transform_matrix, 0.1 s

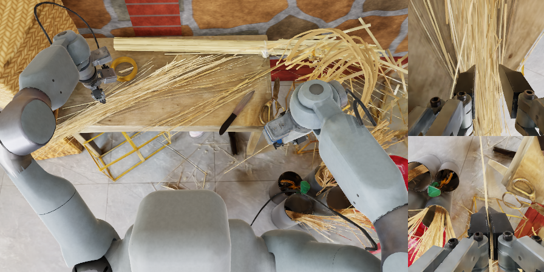R 333 -269 669, 16 -4 -99, 90 42 13, 3. L 542 317 507, 1 0 -100, -90 -44 -1, 23. Camera -8 -36 1572, 35 0 -93, -2 -100 -1
right matrix: -0.412 0.897 0.161 0.333 0.905 0.423 -0.037 -0.269 -0.102 0.130 -0.986 0.669; gripper: 0.003
left matrix: 0.444 -0.896 0.008 0.542 -0.896 -0.444 -0.003 0.317 0.006 -0.006 -1.000 0.507; gripper: 0.023

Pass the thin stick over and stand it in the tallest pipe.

right matrix: -0.380 0.911 0.161 0.313 0.910 0.399 -0.112 -0.296 -0.166 0.104 -0.981 0.682; gripper: 0.000
left matrix: 0.446 -0.895 0.005 0.541 -0.895 -0.446 -0.006 0.317 0.008 -0.002 -1.000 0.500; gripper: 0.024
